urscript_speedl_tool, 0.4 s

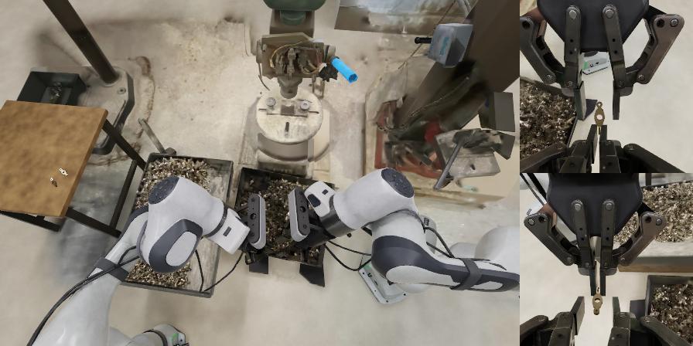R 27 769 134, -62 76 -19, 0 24 97, 33. L -6 777 131, 56 80 -19, 0 -24 -97, 7. Camera 1319, -3 91 41, 100 4 0

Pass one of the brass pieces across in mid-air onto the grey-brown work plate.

speedl(in_tool([0.001, 0.001, 0.000, 0.00, 0.00, 0.00]), a=5) # right
rq_move(156) # right
speedl(in_tool([0.001, -0.003, 0.002, -0.01, 0.00, 0.01]), a=5) # left
rq_move(255) # left
